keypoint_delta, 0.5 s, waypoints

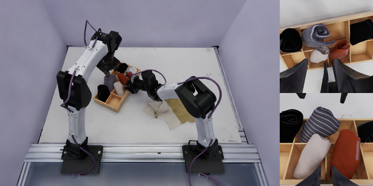R -81 797 465, -86 34 39, 42 2 91, 22. L -164 707 501, -28 94 18, 59 2 81, 52. Camera 860, 0 89 46, 100 0 0

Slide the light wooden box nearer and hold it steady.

R495506501502496508499495499 L500500500498500498503500505
